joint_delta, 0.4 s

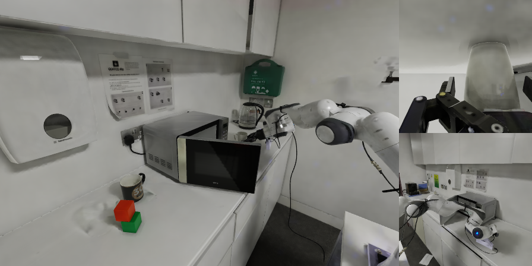R joints -22 52 -16 -72 95 134 -108, 790 -390 49, 85 20 -48, -23 97 1, 87. Camera 301 697 549, 60 -72 -36, -77 -64 0

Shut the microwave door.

R501497502502505501497501
